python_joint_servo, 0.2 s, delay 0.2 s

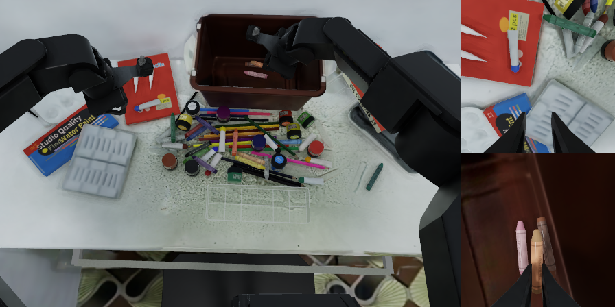R joints -69 13 80 -41 -52 41 40, 615 -48 41, 25 39 -89, 95 -30 13, 9. L joints 77 -52 -90 85 76 -33 -72, 459 279 116, 4 -8 -100, -92 -39 -1, 25. Camera 138 47 731, 33 -1 -94, 0 -100 1
right.servo_j([-1.209, 0.229, 1.405, -0.710, -0.902, 0.717, 0.697])
right.gripper.move(0.009)
left.servo_j([1.343, -0.904, -1.563, 1.481, 1.319, -0.571, -1.258])
left.gripper.move(0.025)

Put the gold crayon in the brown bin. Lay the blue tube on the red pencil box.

right.servo_j([-1.202, 0.224, 1.402, -0.693, -0.893, 0.726, 0.676])
right.gripper.move(0.028)
left.servo_j([1.349, -0.924, -1.565, 1.493, 1.331, -0.573, -1.249])
left.gripper.move(0.026)
